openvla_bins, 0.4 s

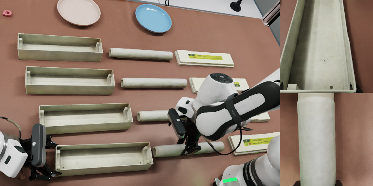R 163 215 1004, -25 74 62, -27 -67 69, 42. L -260 218 840, 51 35 78, 15 86 -48, 81. Camera 892, 32 -51 -80

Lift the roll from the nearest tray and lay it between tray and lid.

128 129 129 128 128 128 7 128 128 128 128 128 128 115
